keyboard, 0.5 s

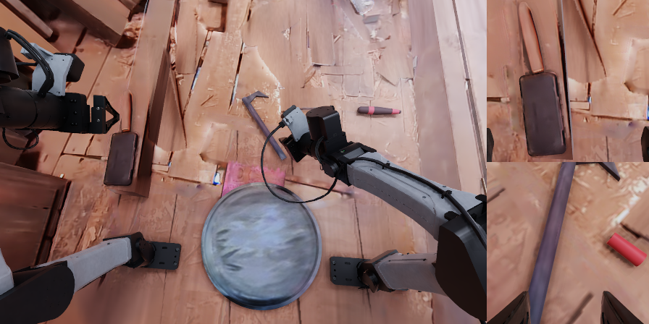R 111 627 302, -40 71 58, 76 -9 64, 48. L -328 402 249, 4 89 46, 100 0 -9, 98. Camera 714, -3 94 33, 100 3 0

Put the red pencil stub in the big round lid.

R> d11 r7 w31 k5 q15 l11
